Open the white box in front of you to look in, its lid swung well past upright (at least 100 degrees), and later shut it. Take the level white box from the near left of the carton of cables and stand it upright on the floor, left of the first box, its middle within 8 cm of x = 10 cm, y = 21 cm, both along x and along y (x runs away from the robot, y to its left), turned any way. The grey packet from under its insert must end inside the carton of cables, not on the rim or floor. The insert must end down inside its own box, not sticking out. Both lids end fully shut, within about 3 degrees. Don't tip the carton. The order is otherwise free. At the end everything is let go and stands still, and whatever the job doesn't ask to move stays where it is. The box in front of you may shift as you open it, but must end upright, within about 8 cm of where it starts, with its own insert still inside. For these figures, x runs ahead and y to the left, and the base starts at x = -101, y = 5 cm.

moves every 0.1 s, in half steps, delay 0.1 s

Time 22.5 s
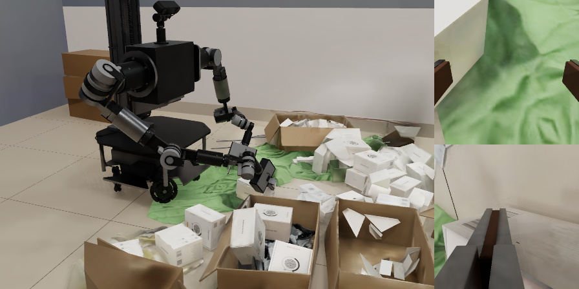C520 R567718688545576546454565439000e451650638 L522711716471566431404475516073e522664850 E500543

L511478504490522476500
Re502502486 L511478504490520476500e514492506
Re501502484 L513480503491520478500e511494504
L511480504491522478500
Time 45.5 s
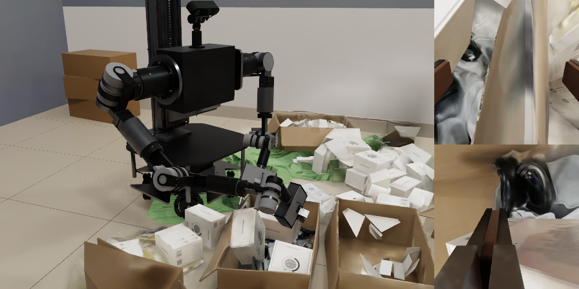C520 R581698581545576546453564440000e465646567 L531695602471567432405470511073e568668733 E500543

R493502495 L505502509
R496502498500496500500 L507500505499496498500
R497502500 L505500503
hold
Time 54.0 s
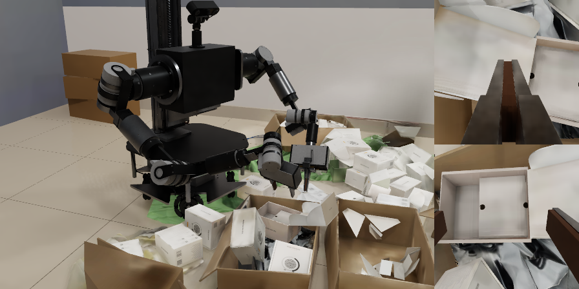C520 R561664575524584548581510442066e468636556 L580667585484578440410514542000e609632709 E500543

R500512506 L437540553504524478500
R500514506 L447548533504516483500
R500516506 L454556517502510487500e440552508
R498516507e502514520 L457562500502506493500e419560505
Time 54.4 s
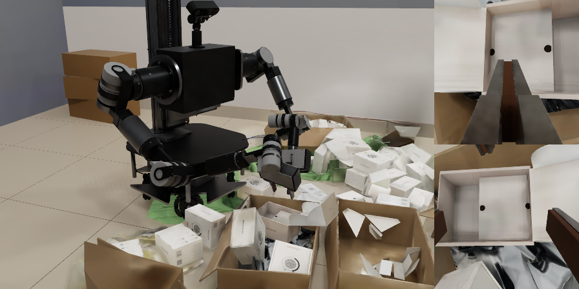C520 R561667576524584548581510442066e468637557 L568677595489582444422527556000e601642712 E500543

R499518508e501514523 L457570487
R499518511 L471558491
R499518508 L483546496e444534506
R498518507 L492538497e441536509
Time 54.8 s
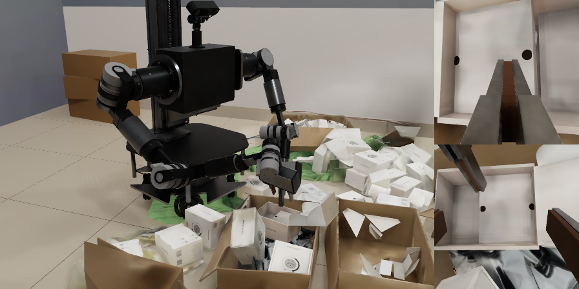C520 R561670578524584548581510442066e467640560 L562690594490583445423529557000e589650713 E500543

R498516507 L494534500
R500514506 L498526501
R500514506 L498518501
R500512506 L497510503e471516507
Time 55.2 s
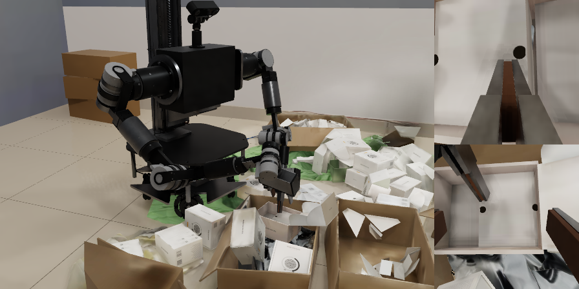C520 R561673579524584548581510442066e466642561 L561696593490583445423528557000e582654715 E500543

R500510506e503508516 L494508505e466518506
R498510504e503508516 L487506506
R500508506 L488504508
R500506503 L489504509
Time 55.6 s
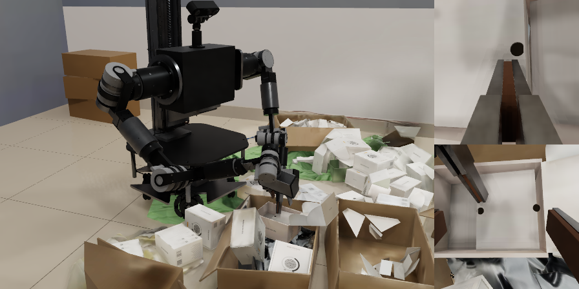C520 R560675581524584548581510442066e466643563 L559697594490583445423529557000e577657716 E500543

R500504500 L489504509
R500504500 L489504509e478512506
R501504502 L491504508e477512507
L494504502
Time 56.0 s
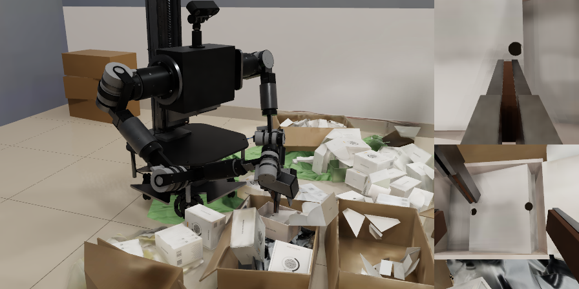C520 R561676581524584548581510442066e466643564 L557697596490583445423529557000e575658717 E500543

hold
hold
hold
R501510502
R503518503
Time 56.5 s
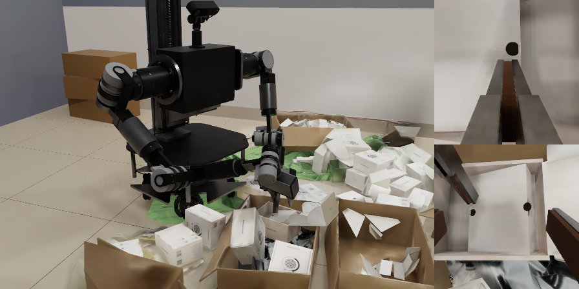C520 R561677581524584548581510442066e466643564 L557697596490583445423528557000e574659717 E500543

R504538507
R506554510
R504550507
R502544506
